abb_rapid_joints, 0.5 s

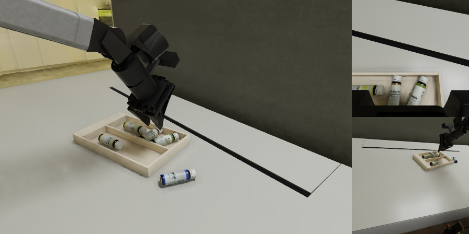R joints -5 151 130 -33 -14 -16, 608 -29 72, 58 18 -79, 27 -96 -2, 39. Camera 308 -485 349, 57 70 -43, 77 -64 -1
MoveAbsJ [-5.4,151.4,129.8,-32.8,-13.6,-16.1], vmax, fine, tool0;
g_MoveTo 38.6;

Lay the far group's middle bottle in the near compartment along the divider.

MoveAbsJ [-5.0,151.8,129.5,-32.4,-13.1,-15.8], vmax, fine, tool0;
g_MoveTo 38.3;
